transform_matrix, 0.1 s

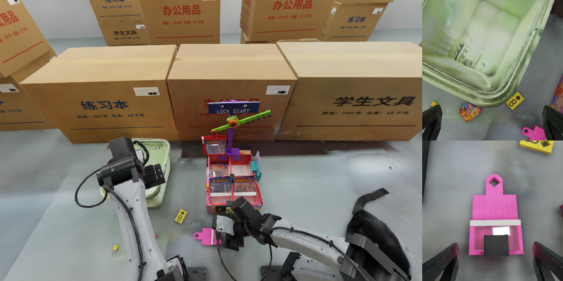R 136 42 50, 5 65 -76, 100 -6 1, 75. L 248 311 273, 41 17 -89, 38 -92 0, 98. Camera -71 69 822, 68 1 -73, -1 -100 -2
right matrix: 0.041 0.998 0.048 0.136 0.754 -0.062 0.654 0.042 0.655 0.009 -0.755 0.050; gripper: 0.075
left matrix: 0.827 0.382 0.413 0.248 0.342 -0.924 0.169 0.311 0.446 0.002 -0.895 0.273; gripper: 0.098

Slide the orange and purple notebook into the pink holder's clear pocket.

right matrix: 0.090 0.995 0.047 0.132 0.756 -0.099 0.647 0.032 0.648 -0.023 -0.761 0.056; gripper: 0.074
left matrix: 0.840 0.334 0.428 0.239 0.296 -0.943 0.154 0.310 0.455 -0.003 -0.890 0.269; gripper: 0.093
